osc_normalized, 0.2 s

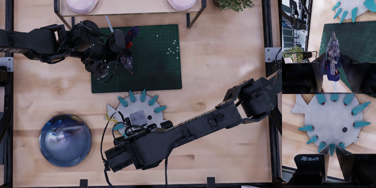R -197 -10 37, 2 3 -100, 30 -95 -2, 14. L 48 47 75, -4 -75 -66, -27 64 -72, 33. Camera -115 -5 844, 6 0 -100, -2 -100 0

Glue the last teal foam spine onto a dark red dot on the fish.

[-0.044, -0.024, 0.001, -0.022, 0.026, -0.027, 0.77, 0.000, 0.000, 0.000, 0.000, 0.000, 0.000, 1.00]
